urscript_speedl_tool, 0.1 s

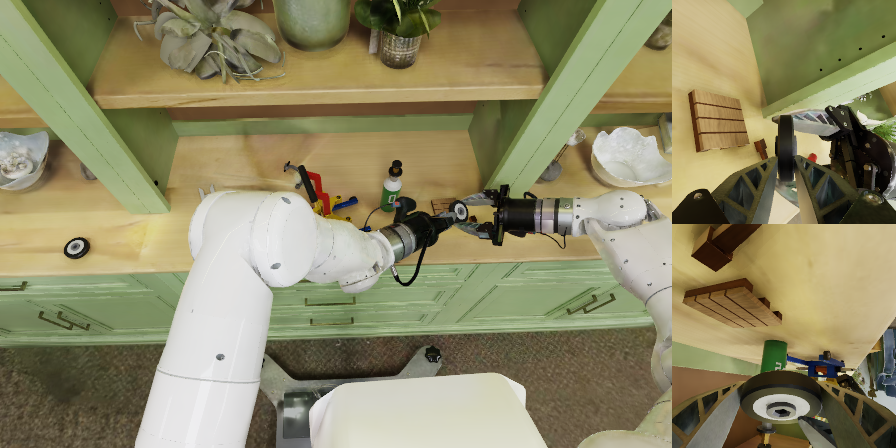R 290 726 450, -83 46 31, -30 9 -95, 56. L 262 720 430, 79 31 53, 50 -83 -25, 11. Camera 809, 0 87 50, 100 0 0

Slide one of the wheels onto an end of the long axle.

speedl(in_tool([0.017, -0.007, -0.001, 0.03, 0.04, 0.01]), a=5) # right
rq_move(211) # right
speedl(in_tool([0.015, -0.007, -0.009, 0.00, 0.02, 0.06]), a=5) # left
rq_move(255) # left
